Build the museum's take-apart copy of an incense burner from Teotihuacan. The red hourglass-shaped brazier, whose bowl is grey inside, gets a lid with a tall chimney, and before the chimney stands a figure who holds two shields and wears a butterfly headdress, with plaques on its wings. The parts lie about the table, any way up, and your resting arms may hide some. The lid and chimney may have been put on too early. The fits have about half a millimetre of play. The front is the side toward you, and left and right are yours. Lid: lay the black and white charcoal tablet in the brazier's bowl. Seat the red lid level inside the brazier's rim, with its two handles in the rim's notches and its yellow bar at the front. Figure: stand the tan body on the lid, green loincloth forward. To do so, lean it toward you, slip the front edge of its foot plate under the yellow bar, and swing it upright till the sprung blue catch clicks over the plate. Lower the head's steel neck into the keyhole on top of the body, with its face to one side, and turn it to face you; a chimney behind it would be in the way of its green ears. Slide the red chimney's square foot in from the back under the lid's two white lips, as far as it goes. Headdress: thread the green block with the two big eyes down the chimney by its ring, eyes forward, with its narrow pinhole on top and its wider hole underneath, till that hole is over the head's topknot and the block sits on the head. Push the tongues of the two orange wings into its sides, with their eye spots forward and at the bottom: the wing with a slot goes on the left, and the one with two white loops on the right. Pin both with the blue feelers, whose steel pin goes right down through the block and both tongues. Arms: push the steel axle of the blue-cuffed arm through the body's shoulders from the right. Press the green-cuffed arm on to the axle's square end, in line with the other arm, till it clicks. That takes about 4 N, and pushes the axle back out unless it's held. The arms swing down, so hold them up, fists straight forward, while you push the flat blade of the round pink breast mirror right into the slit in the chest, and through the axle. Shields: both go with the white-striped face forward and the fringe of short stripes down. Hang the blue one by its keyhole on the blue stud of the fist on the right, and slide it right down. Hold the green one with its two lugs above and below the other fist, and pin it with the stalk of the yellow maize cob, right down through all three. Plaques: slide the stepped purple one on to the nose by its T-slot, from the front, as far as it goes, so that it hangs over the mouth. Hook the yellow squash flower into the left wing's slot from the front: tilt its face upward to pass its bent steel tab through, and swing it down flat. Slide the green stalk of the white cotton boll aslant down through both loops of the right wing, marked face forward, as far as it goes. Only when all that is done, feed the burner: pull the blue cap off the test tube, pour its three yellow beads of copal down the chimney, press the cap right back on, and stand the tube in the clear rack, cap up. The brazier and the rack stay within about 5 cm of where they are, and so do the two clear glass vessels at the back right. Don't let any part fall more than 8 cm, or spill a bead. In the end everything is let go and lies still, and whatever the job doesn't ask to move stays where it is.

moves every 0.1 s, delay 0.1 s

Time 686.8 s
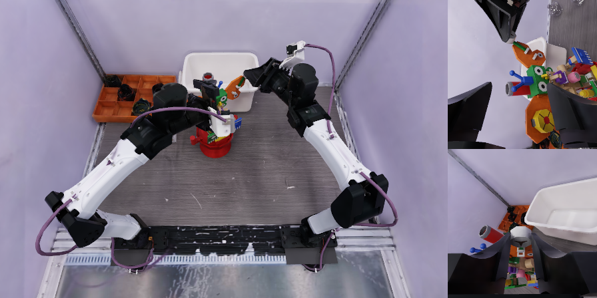C560 R522640402449499586570557542031 L496638374574525562507590456086

R501494500
R501494500
R502494500
R502494500
R502494500
R502494500
R501494500
R501494500
R501495500
R501497500
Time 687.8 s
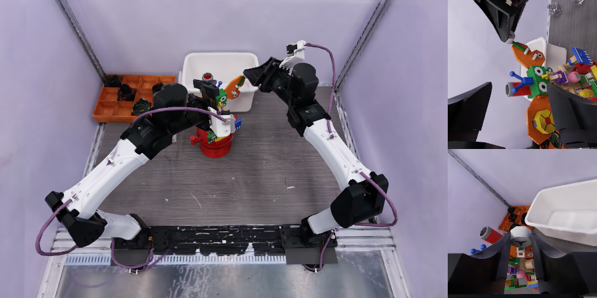C560 R522639402449498586570557543031 L496638374574525562507590456086

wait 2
R500501500
R499503499500500501490
R498504499
R497505498
R496507497
R495508497
R495509496
R494511496
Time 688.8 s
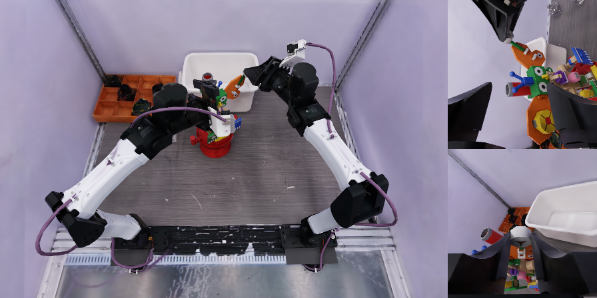C560 R522639402450497587570557542031 L496638374574525562507590456086

R495511496
R496509496
R497507496
R497506496
R497506496
R497506496
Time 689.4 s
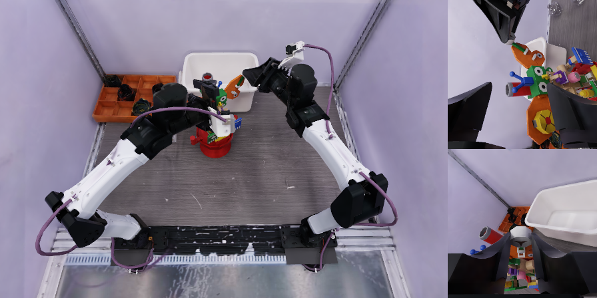C560 R521640402450497587570557542031 L496638374574525562507590456086

R497505496
R499502496
R501498497
R502497498
R501497499
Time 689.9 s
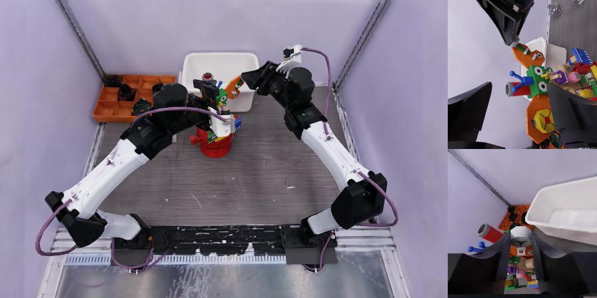C560 R520642401449498586570557543031 L496638374574525562507590456086

R501498499
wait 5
R499502500
R498504499
R496506498
R495507498
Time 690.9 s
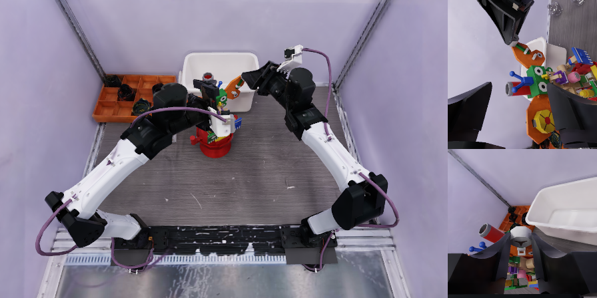C560 R521642400450497586570558542031 L496638374574525562507590456086

R494507498
R495507498
R495506498
R496504498
R496504498
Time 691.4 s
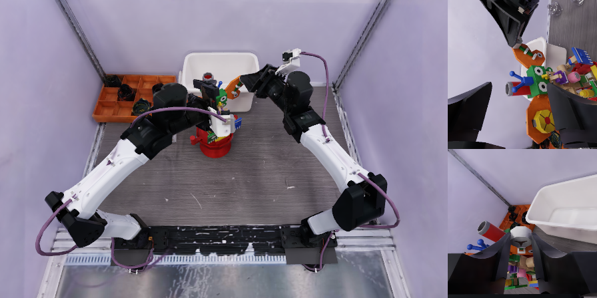C560 R519644400450497586570558542032 L496638374574525562507590456086

R496505499
R496504499
R497503499
R498502500
R498501500
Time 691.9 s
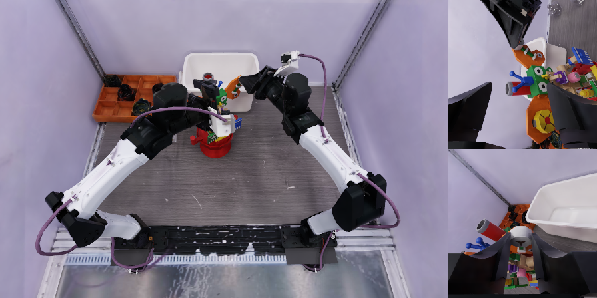C560 R519645399450497586570558542032 L496638374574525562507590456086

R498501500
R498501500
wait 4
R498502500
R497504499
R496506499
R496506498
R497505498
R498504499
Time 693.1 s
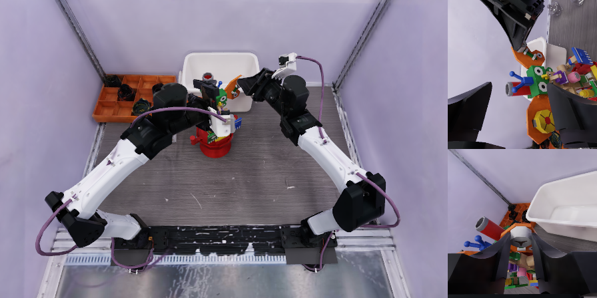C560 R517647399449498586570558542032 L496638374574525562507589456086

hold
hold
hold
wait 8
R501501501
R502500502
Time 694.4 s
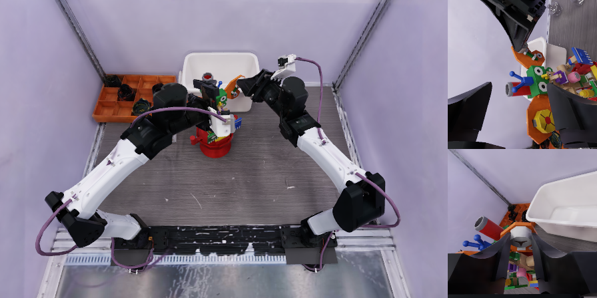C560 R517647399450497586570557543032 L496638374574525562507589456086

R502500502500501500528
R503500502500501500528
R503500502500501500524
R502500502
R502500502
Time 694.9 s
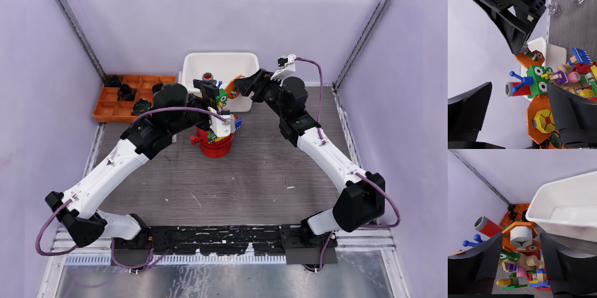C560 R517647399450497586570557543059 L496638374574525562507589456086

R502500502
R502499502
R502500501
R502500501
R505500496
R507501490499500500500
R512503481
R516502474499499499500
R515510465498499494460
R512517461497498489460
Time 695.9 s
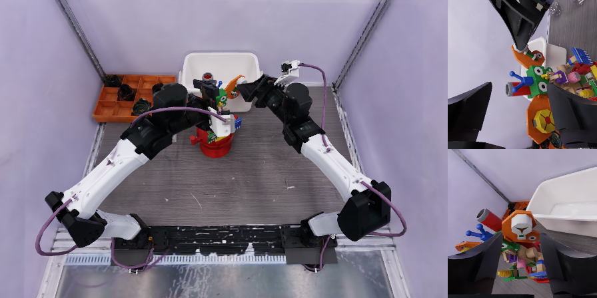C560 R520648393450497586570557543053 L496638374574525562507589456086

R501526448497493483460
R491533439497490478480
R485539428498485475486
R486543425499484473500
R497548427501484471500
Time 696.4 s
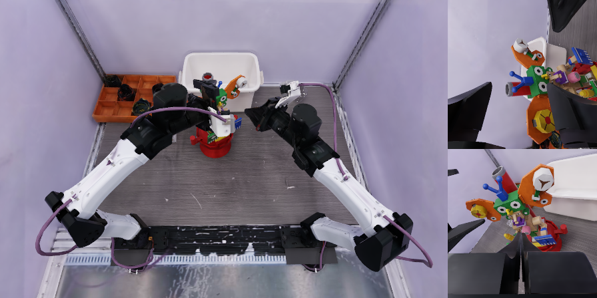C560 R518653366438506578573541555000 L496638374574525562507589456086

R502552428502484470500
R510556431503483469500
R514558432504482469500
R518562434505479469500
R519565434505476469500
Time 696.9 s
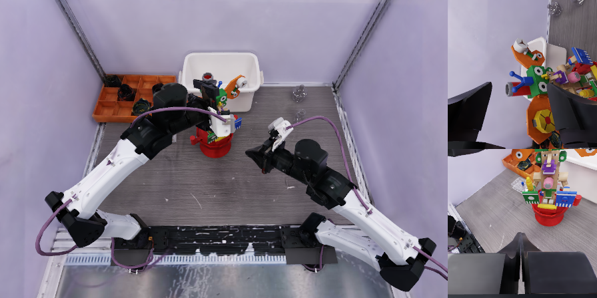C560 R519666337423520561564513576000 L496638374574525562507589456086

R508565435501470469500
R497564435497465469500
R484562437490462466500
R477563436485461464500
R478559433482461462500
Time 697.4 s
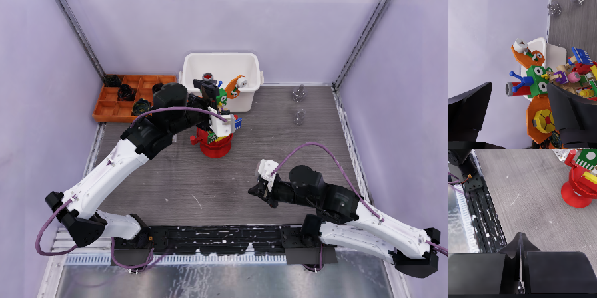C560 R517686313416549525527499596000 L496638374574525562507589456086

R480547431481461465500
R477535434486463470500
R473531439490465474500
R455521466499475484500
R439514493505486493500
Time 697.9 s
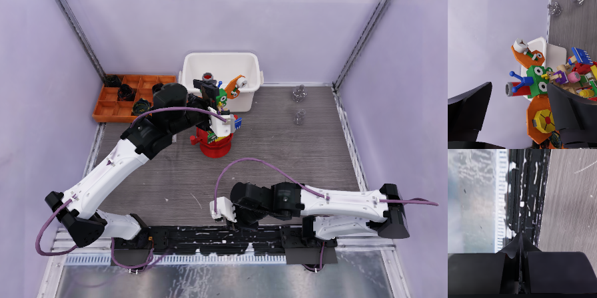C560 R506704293442580484487511599000 L496638374574525562507589456086

R430502525511497503500
R426493542515504511500
R427488555518508514500
R428487563519510515500
R430490568520511514500 L485513494488495503460
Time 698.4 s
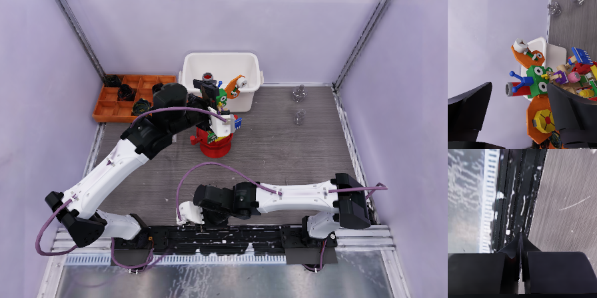C560 R481707303440580494484496599000 L496638374574525562507589456086

R433492570520512513500 L469527487477491505460
R437492573521513512500 L447524475468484504460
R439491575521513512500 L430512466466479501485
R442490578522514512500 L423496467468475496491
R446491581522515512500 L423488470471474492500
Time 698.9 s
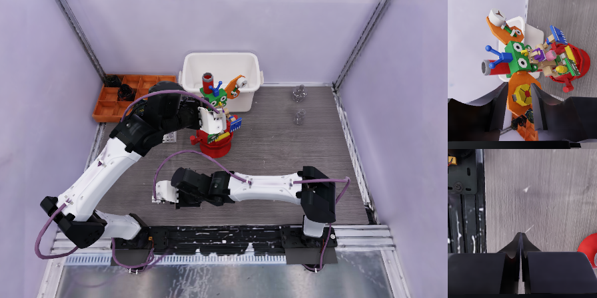C560 R460707327432571519499472596000 L479644368562547563514573433034

R452492584522517512500 L434504500473474492500
R456493586523518512500 L447525526473475494500
R463494589523519511500 L457546545472477495500
R467494591523520511500 L463555553471479494500
R475495593523521510500 L462557550473476490500
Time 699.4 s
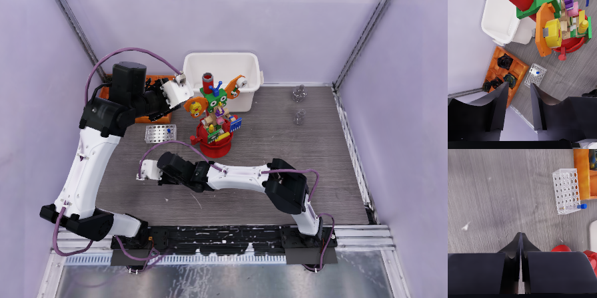C560 R446710355432556548519450585000 L454650380540563567546549426034

R481496594523522510500 L460550545476472487500
R489502587521522508500 L471555537477468485500
R495507581518521507500 L481563532476465485500
R500509562513517505500 L494574523475463486500
R501508547509512504500 L500582518474460489500
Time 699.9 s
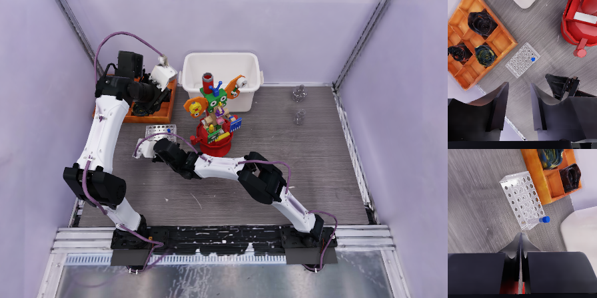C560 R442715384443539573539435565000 L441674395524579556578519440034

R501501529506508504500 L502586509475462493500
R498494518505505504500 L502585505476465496500
R497491511504504504500 L503568500482475498500
R496493509503503504500 L504551498486483499500
R497495509502503504500 L503528498493491500500
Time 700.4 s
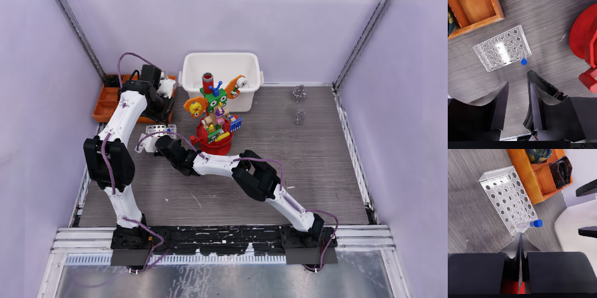C560 R443717389446536577542432561000 L441701396510592537595502469034

R497496508501503503500 L503514499497495500500
R498498507501502503500 L503508499
R500501505 L503507498
R502504503 L503507498
R502504502 L503507497
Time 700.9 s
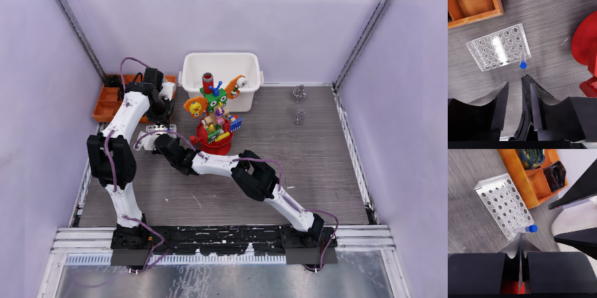C560 R442715391447532578545432558000 L441705396508593536597500476034

R502503501 L503507497
R501502500 L502506498
L500504499
L499503500
hold
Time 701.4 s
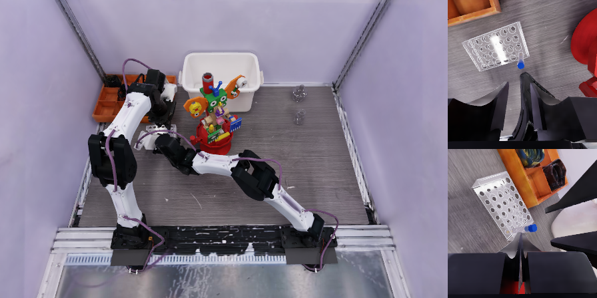C560 R442715391447532578545432558000 L442706395508594534597501475034

hold
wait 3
R494505504
R489509509
R483513515
R481516517
